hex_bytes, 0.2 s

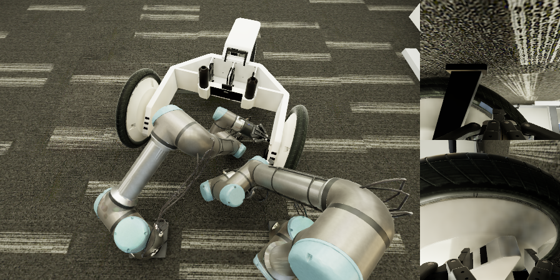R 263 887 386, 88 19 44, -17 98 -9, 73. L 322 998 582, 89 32 -32, 34 1 94, 1. Camera 1076, 1 86 50, 100 -1 0

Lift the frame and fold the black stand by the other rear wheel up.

8067F480E7ED7FD8093EA805801803800800800FF9
